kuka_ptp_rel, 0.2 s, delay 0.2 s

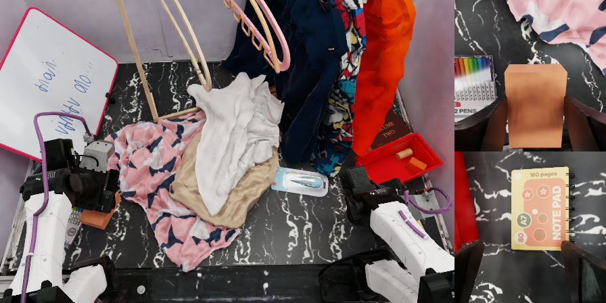R joints 10 56 23 -48 51 90, 159 -389 56, 23 -76 -61, -97 -17 -15, 87. L joints 12 57 43 -52 12 25, 198 325 107, 44 -13 -89, -27 -96 0, 60. Camera -173 8 957, 51 0 -86, -2 -100 -1

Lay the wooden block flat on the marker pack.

R: PTP_REL {A1 0.26, A2 0.16, A3 0.08, A4 -0.03, A5 0.17, A6 0.39}
R: GRIP(87.7)
L: PTP_REL {A1 0.19, A2 -0.06, A3 0.01, A4 -0.21, A5 -0.16, A6 0.42}
L: GRIP(47.0)
